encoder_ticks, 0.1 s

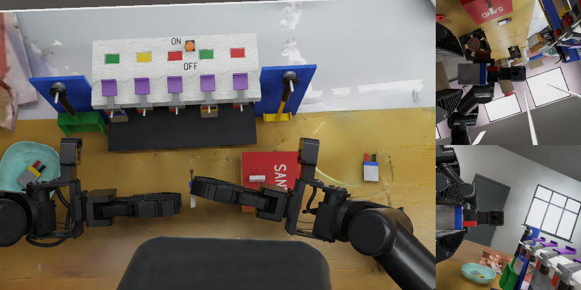R joints 10 -36 30 -104 -78 30 39, 267 29 237, 24 97 8, 34 0 -94, 33. L joints 1 54 -34 -100 79 36 -54, 239 73 225, 0 -100 -1, -34 -1 94, 45. Camera 96 1 1104, 27 -1 -96, -4 -100 0
2156,1641,2384,867,1158,2387,2493,33,2065,2668,1663,905,2948,2453,1433,45

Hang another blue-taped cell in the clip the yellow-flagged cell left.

2156,1641,2384,867,1158,2387,2493,0,2060,2657,1660,898,2954,2461,1452,46
